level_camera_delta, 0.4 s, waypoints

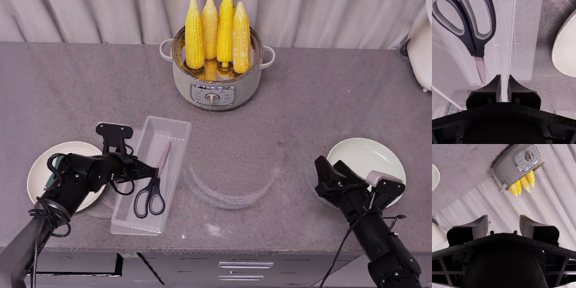R 238 661 321, -27 19 94, -81 -57 -12, 52. L -187 761 369, 16 86 48, -98 8 19, 8. Camera 856, 1 87 49, 100 -1 0

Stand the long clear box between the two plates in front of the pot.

R500500500500500500501 L609505499498527501492
